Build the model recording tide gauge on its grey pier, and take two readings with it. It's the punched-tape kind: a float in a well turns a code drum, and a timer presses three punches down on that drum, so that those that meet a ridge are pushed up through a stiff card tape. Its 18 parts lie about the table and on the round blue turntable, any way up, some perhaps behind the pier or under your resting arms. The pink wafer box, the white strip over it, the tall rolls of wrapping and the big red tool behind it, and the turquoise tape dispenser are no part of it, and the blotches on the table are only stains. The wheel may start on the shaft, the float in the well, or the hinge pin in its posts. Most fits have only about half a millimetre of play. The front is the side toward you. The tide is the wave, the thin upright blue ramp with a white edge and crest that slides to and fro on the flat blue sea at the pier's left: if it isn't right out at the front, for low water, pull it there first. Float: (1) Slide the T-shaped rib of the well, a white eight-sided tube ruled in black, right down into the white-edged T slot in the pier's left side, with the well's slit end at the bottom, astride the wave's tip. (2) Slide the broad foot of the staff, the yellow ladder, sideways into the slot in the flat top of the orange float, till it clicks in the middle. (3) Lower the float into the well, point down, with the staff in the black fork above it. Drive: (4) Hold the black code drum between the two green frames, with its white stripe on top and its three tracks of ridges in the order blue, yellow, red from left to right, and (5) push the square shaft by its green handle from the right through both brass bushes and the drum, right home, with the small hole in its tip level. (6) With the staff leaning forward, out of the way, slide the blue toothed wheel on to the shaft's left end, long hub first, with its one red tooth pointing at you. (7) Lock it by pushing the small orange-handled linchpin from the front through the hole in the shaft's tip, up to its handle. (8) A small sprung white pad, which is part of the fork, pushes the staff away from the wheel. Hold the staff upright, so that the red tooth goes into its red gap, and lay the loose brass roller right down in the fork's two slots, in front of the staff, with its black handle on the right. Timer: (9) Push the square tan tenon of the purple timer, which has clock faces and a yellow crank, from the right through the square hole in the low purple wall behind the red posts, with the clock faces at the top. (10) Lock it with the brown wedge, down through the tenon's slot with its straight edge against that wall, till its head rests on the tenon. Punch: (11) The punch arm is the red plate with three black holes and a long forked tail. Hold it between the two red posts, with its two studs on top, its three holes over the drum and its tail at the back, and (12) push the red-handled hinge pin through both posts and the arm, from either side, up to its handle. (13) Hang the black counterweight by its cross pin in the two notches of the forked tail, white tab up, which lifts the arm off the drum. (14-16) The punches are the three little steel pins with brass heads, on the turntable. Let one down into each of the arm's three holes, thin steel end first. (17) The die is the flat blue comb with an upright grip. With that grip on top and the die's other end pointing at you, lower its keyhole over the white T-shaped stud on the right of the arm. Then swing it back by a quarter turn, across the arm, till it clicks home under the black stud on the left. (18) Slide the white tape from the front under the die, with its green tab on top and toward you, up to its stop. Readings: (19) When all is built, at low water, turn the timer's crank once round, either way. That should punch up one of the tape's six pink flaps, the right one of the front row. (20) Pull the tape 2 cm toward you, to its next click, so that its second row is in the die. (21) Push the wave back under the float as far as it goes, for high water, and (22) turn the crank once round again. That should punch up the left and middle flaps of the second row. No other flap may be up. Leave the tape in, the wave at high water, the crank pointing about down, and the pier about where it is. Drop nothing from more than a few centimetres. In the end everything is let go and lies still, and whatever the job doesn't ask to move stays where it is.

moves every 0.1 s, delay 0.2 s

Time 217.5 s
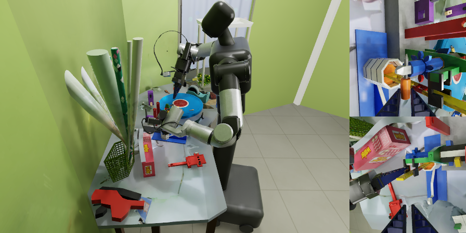C535 R496658524465581453522556580025e531618619 L483692505480564574514427566026e551641419

hold
hold
hold
L501497498
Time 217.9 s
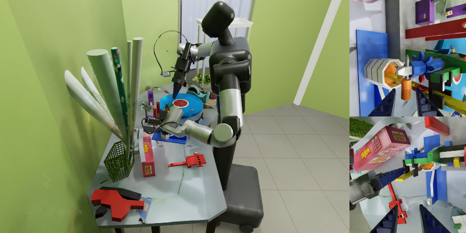C535 R496658524465581453522556580028e531618619 L483692505479564574514427567027e551641419

L501495495
L502496493
L502497494
L502497494
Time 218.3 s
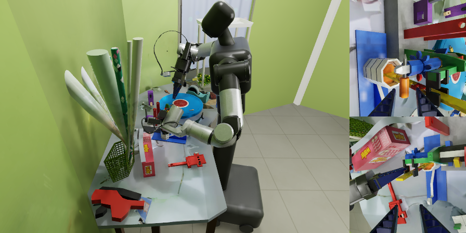C535 R496658524465581453522556580028e531618619 L483690504479563575514426566027e551640418

L501497495
L501497495
L501498497
L501499497
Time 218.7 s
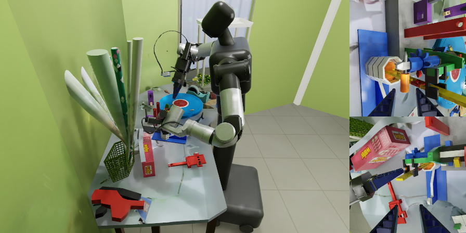C535 R496658524465581453522556580028e531618619 L484689502479563575514426566027e552639417

L502499496
L502499496
L501498496
L501498496
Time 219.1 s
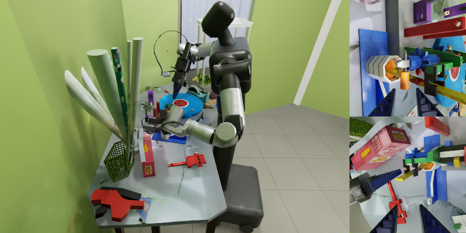C535 R496658524465581453522556580028e531618619 L484688501479563575514426566027e553639416

L501498496
L502499497
L501499497
L501498496
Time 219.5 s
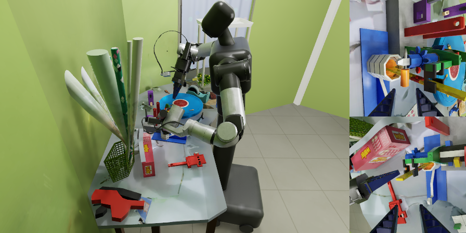C535 R496658524465581453522556580028e531618619 L484687500479563575514426566027e553638416

L501498496
L502498496
L502499497
L501500498
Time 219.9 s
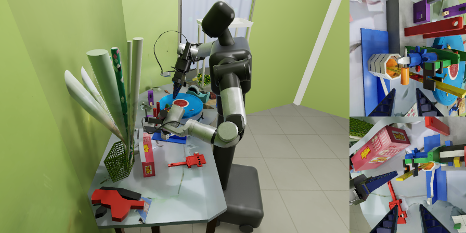C535 R496658524465581453522556580028e531618619 L485686499479563575514426566027e554637415

hold
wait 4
R497500500499500501500e502502501
R491502501497501502500e507506504
R481505505496503505500e513510508
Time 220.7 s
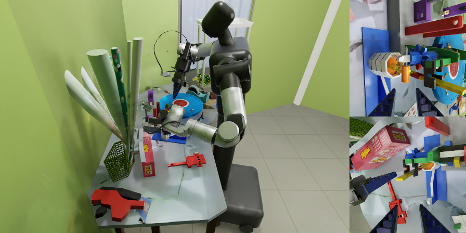C535 R495658524464580452521557579028e533619620 L485686499479563574514427566027e554637415

R472508512495505508500e520514512
R466511519495505510500e527517515
R463516528496506512500e533518516
R462521538499506515500e539518517
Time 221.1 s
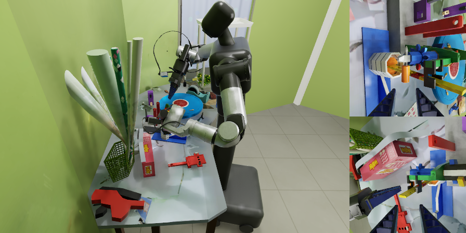C535 R485660528454572448517564575028e540623624 L485686499479563574514427566027e554637415

R467526548503506517500e545516517
R473530557506505518500e549513516
R483533562511503518500e552509515
R494537566515501517500e553504513
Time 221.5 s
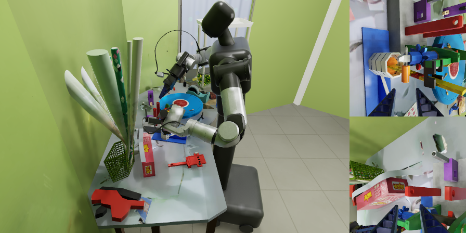C535 R471668546433558453504565576028e557629631 L485686499479563574514427566027e554637415

R507537563519497516500e553499511
R519538561522495515500e552495509
R529536552522492512500e548491507
R538535542522489509500e544487505
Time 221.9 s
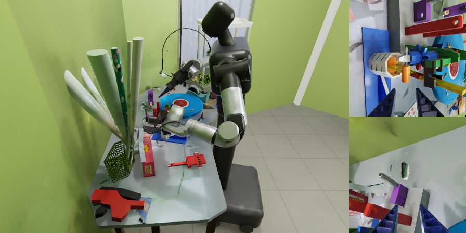C535 R473684574420548465482537591028e580629636 L485686499479563574514427566027e554637415

R542532534521488508500e538485503
R544529525519487506500e533484502
R542525517516487504500e526485501
R537520512513488502500e520487501
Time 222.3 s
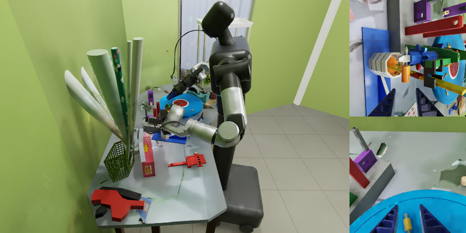C535 R488694585420548464464508593028e594624637 L485686499479563574514427566027e554637415

R530516508509491500500e514490500
R517509505505495500500e508494500
R506504503e503498500
R501502503
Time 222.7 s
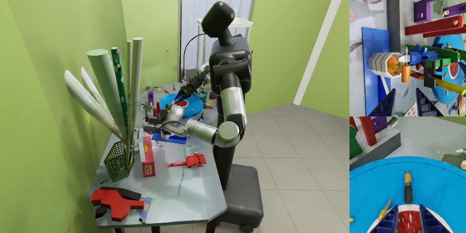C535 R500700588424552460451495587028e601620638 L485686499479563574514427566027e554637415

R500501502
R500501502
hold
hold
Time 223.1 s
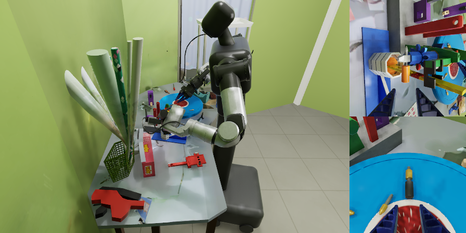C535 R500700588424552460451494587028e601620638 L485686499479563574514427566027e554637415

R499502500
R497502499
R496502498
R496502498
R497502498499501499500
R497502498
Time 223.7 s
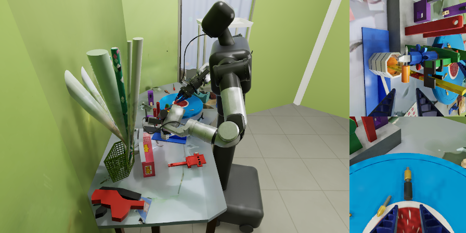C535 R499701588424552461451494587028e600621638 L485686499479563574514427566027e554637415

R497502497
R497503497
R497503497
R496503498
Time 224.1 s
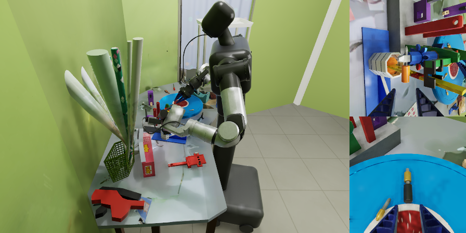C535 R498702587424552461451495587028e599622638 L485686499479563574514427566027e554637415

R496503498
R496503498
R497503498
R497503498
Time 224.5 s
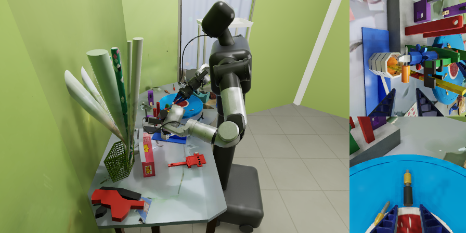C535 R496703587424552461451495587028e597623637 L485686499479563574514427566027e554637415

R497503498
R497502497
R497503497
R496503497
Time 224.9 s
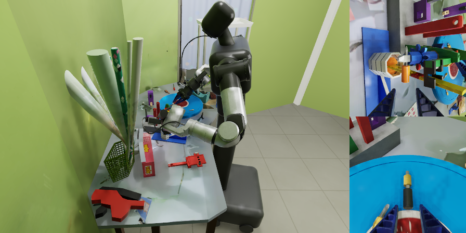C535 R495703586424552461452495587028e596624637 L485686499479563574514427566027e554637415

R497503498
R497502498
R497503498
R496503498
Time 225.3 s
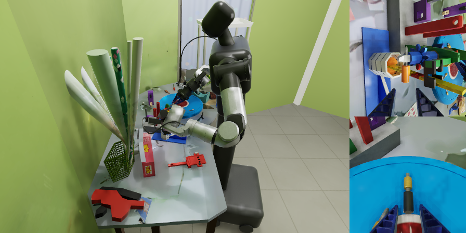C535 R494704585424552461452495587028e595626637 L485686499479563574514427566027e554637415

R497503498
R497503497
R497503497
R497502498
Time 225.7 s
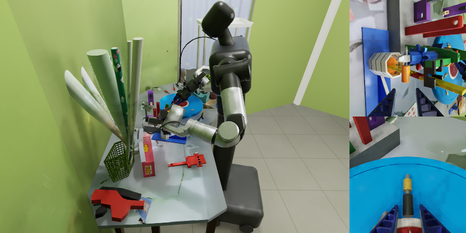C535 R492705585424552461452495587028e594627636 L485686499479563574514427566027e554637415

R499501499
R500502499
R500502499
R500502499
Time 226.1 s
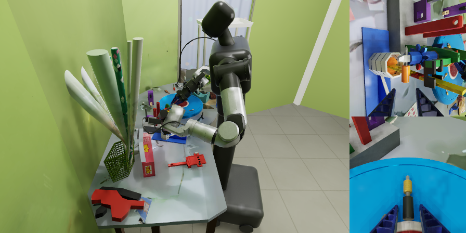C535 R492706584424552461452495587028e593627636 L485686499479563574514427566027e554637415

hold
hold
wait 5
R500500500500500500471
R500500500500500500471
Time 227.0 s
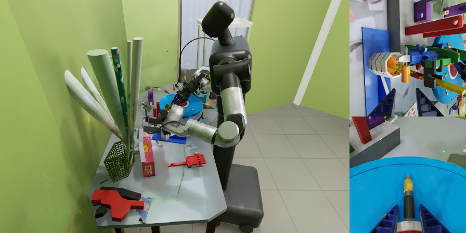C535 R492706584424552461452495587028e593628636 L485686499479563574514427566027e554637415

R500500500500500500485
R500500500500500500488
R500500500500500500488
R500500500500500500488
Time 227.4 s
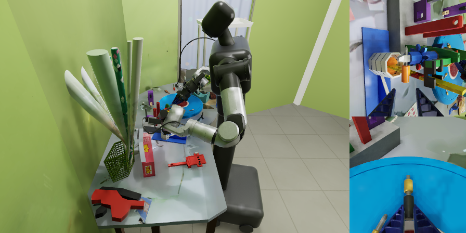C535 R492706584424552461452495587013e593627636 L485686499479563574514427566027e554637415

R500491500
R500482500
R500470500
R500463499
R500461498
R500462498
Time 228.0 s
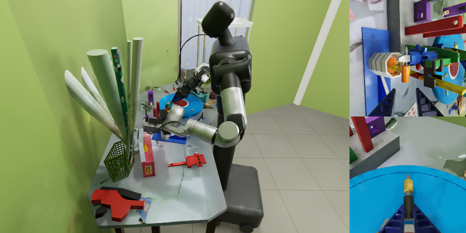C535 R492696585424553461452495587013e593621639 L485686499479563574514427566027e554637415

R501478499
R501492498
hold
hold
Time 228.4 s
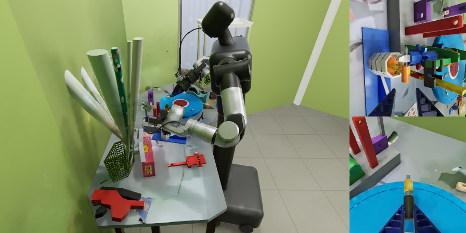C535 R492687584424552461451495587013e593613642 L485686499479563574514427566027e554637415

hold
L505497498e507501501
L517491492502500500500e523503502
L530485485e541504505
L537483477e550502508
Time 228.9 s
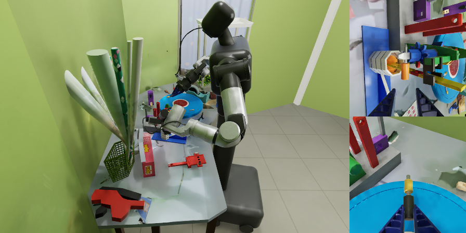C535 R492686584424552461451495587013e593613642 L488684497480563575514426566027e559637415

L534484476499499500500e546499509
L523491482e532497506
L510496492e514498503
L502499498
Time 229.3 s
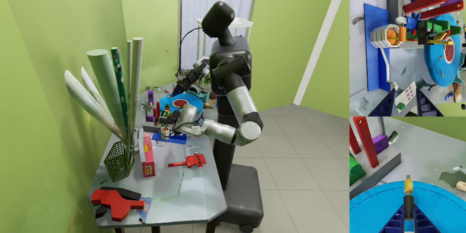C535 R492686584424552461451495587013e593613642 L501679489480563575514426566027e573638418

hold
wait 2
R502499488502495502490e498502500
R510494457505484508490e494508499
R522485422507472515490e489514497
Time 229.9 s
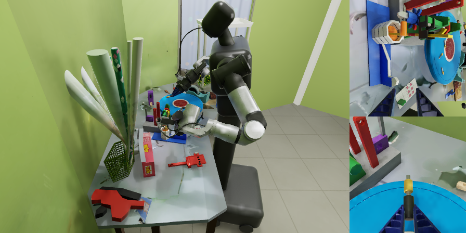C535 R492687583425552460449494586013e592614642 L502679488479563575513426566027e576637418

R533478406506466519490e486515497
R535475415504469518490e485514497
R526481444502480512490e489509498
R511491477501492505490e495504499
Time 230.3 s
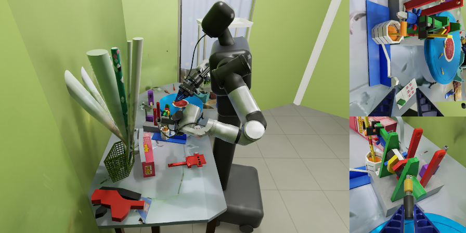C535 R504679550437540434423470556013e589618641 L502679488479563575513426566027e576637418

R503498495
hold
hold
hold
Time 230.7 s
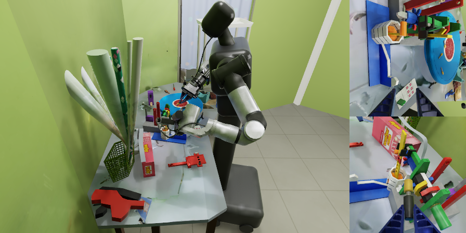C535 R506676544440538430420466550013e586621640 L502679488479563575513426566027e576637418

hold
R496502496502499504490e498507497
R486507484507495512490e486521491
R476512469513490520490e469533484
R473510453517486526490e455537477
R477506444518484529490e449533472
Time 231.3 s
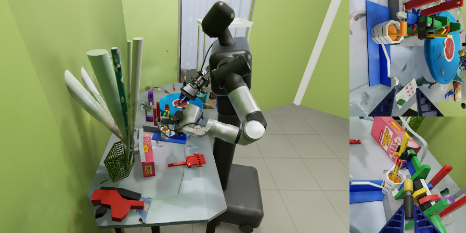C535 R501678537439535429425448540013e580627637 L502679488479563575513426566027e576637418

R485502446515485526490e453524473
R492502463510490517490e468513481
R498502485504496507490e487504492
R500502498
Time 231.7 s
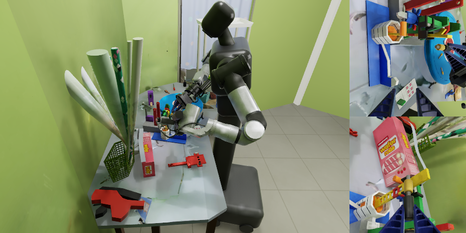C535 R494679517441529424444418512013e565638628 L502679488479563575513426566027e576637418

hold
hold
hold
R498501500
